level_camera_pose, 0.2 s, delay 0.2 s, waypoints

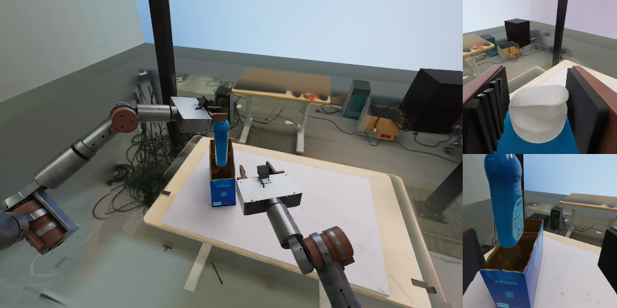R 73 450 462, -21 13 97, 98 0 21, 72. L -33 362 625, 88 24 42, 43 0 -90, 34. Base. Camera 751, 1 65 76, 100 -1 0
R518612365479513597598500521072 L492591406588524542543500410034 B500500500

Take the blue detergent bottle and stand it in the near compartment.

R518612365479513597598500521071 L492592407588525542543500410000
